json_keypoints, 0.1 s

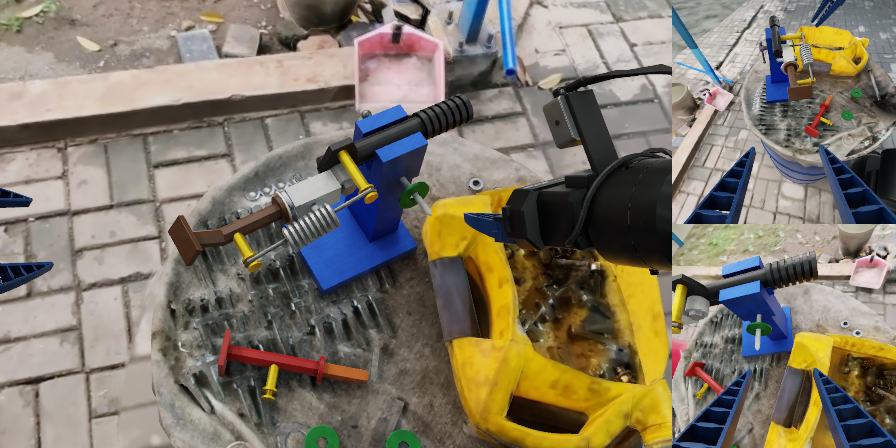R 497 -199 195, 46 46 -76, 45 -86 -24, 61. L 397 228 270, 38 -73 -56, -89 -45 -2, 62. Camera 94 1 849, 50 -5 -87, 3 -100 7
{"right": {"points": [441.7, -253.6, 286.1, 478.3, -164.0, 204.4, 514.9, -233.4, 184.8]}, "left": {"points": [351.3, 316.0, 337.6, 360.8, 209.7, 269.2, 434.0, 246.8, 270.9]}}

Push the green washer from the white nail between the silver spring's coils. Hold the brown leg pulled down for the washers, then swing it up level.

{"right": {"points": [476.5, -205.1, 289.2, 510.9, -118.0, 205.9, 544.4, -179.3, 187.1]}, "left": {"points": [372.8, 254.3, 354.4, 380.5, 155.2, 278.7, 443.7, 183.8, 279.5]}}
